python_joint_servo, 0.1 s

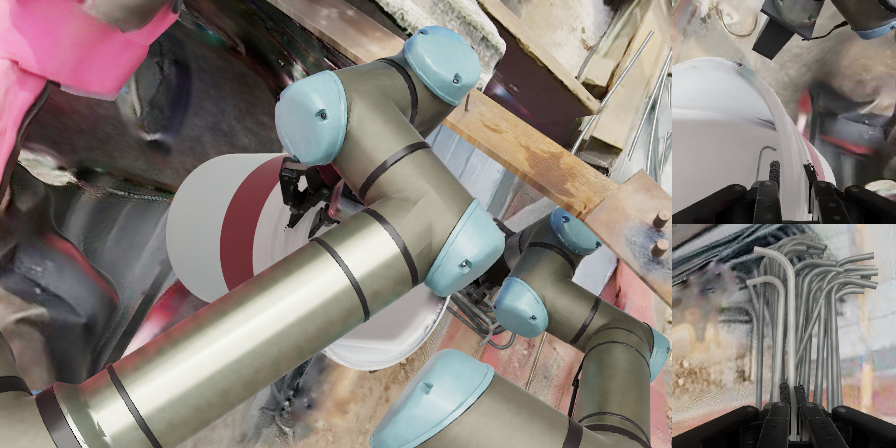R joints 88 -43 91 -129 -73 97, 639 -20 0, -13 30 -95, 98 -13 -17, 6. L joints 67 -80 83 -67 -83 -45, 466 193 380, -37 30 -88, -26 87 41, 21. Camera 189 -23 1242, 32 19 -93, 52 -85 0
right.servo_j([1.538, -0.751, 1.582, -2.257, -1.282, 1.688])
right.gripper.move(0.006)
left.servo_j([1.164, -1.390, 1.452, -1.166, -1.441, -0.782])
left.gripper.move(0.021)

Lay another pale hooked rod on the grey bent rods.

right.servo_j([1.538, -0.746, 1.580, -2.260, -1.282, 1.689])
right.gripper.move(0.000)
left.gripper.move(0.000)
